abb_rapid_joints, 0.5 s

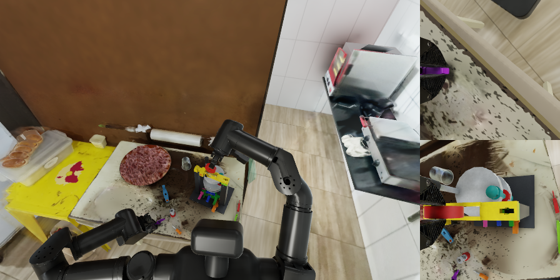R joints -136 -7 112 -71 83 -72 -38, 482 21 372, 9 24 -97, -92 38 1, 18. L joints 88 82 69 -147 -118 -62 -8, 282 335 59, 35 -6 -94, 76 60 25, 9. Camera -121 26 1207, 68 1 -73, 4 -100 2
T_ROB_R: MoveAbsJ [-136.4,-7.2,112.0,-71.4,82.7,-72.0,-38.1], vmax, fine, tool0;
T_ROB_R: g_MoveTo 18.1;
T_ROB_L: MoveAbsJ [88.3,82.4,69.5,-147.4,-117.7,-62.3,-7.5], vmax, fine, tool0;
T_ROB_L: g_MoveTo 9.2;

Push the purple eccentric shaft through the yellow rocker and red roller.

T_ROB_R: g_MoveTo 0.0;
T_ROB_L: MoveAbsJ [85.3,80.7,72.1,-150.3,-112.0,-62.9,-8.4], vmax, fine, tool0;
T_ROB_L: g_MoveTo 0.0;
